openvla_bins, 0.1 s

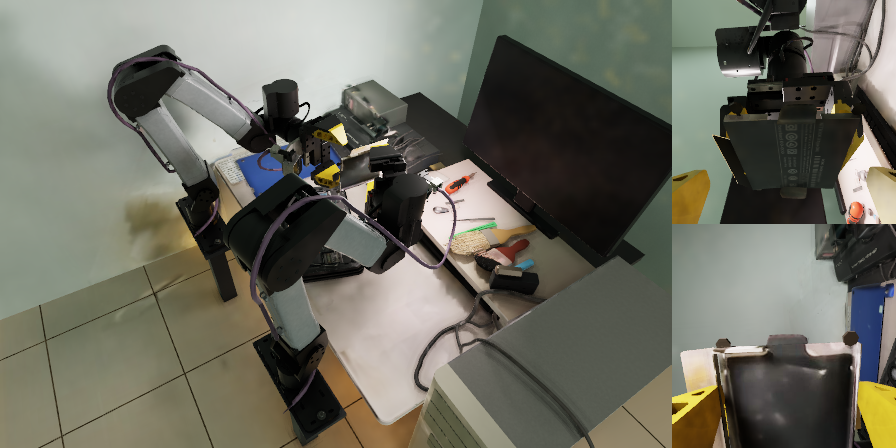R 76 -110 885, -24 -70 67, -1 69 72, 82. L 9 -127 896, 70 53 -49, -1 68 73, 94. Camera 787, -1 -68 -73

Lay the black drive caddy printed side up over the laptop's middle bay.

128 128 128 128 128 128 175 127 130 126 130 128 128 255
